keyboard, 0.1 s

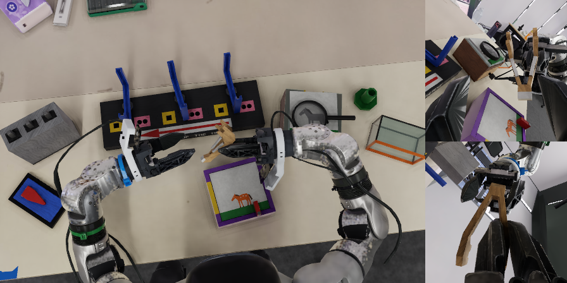R 20 768 207, -100 7 -6, 0 -66 -75, 6. L -54 781 220, 91 4 42, 34 -66 -67, 60. Camera 958, 0 96 28, 100 0 0

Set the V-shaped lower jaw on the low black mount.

R> x6 L> d4 r4 w1 k1 e1 l1 x1
